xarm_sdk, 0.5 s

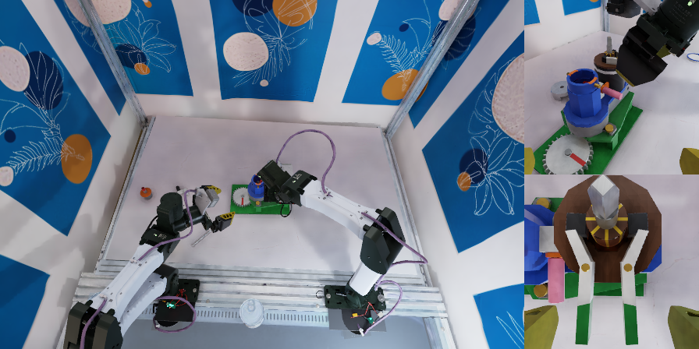R 303 -52 155, 48 3 -88, 4 -100 -1, 67. L 233 135 201, 55 -80 -24, -82 -57 0, 88. Camera -165 18 991, 55 0 -84, 4 -100 3
right.set_servo_cartesian([303.3, -51.8, 155.5, -179.4, -28.7, 2.0])
right.set_gripper_position(616)
left.set_servo_cartesian([233.4, 134.7, 201.1, 179.7, -76.2, -55.1])
left.set_gripper_position(808)

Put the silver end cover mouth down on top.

right.set_servo_cartesian([305.1, -52.2, 159.0, -179.2, -29.7, 1.8])
right.set_gripper_position(617)
left.set_servo_cartesian([233.3, 134.7, 201.0, 179.4, -76.1, -54.8])
left.set_gripper_position(809)
